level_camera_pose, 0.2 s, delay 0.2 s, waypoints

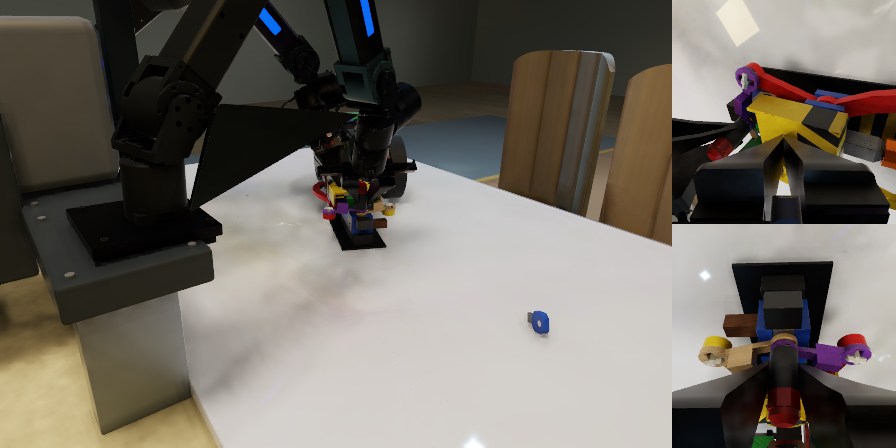R 47 293 848, -8 86 51, -99 -1 -15, 19. L 4 282 922, 33 84 -43, -6 48 88, 0. Camera 383, 0 37 93, 100 0 0
R512573462492586551401499485019 L501571480533584457494548588000

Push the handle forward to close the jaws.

R512573460492586550401500483009 L500573481531587460493544590000
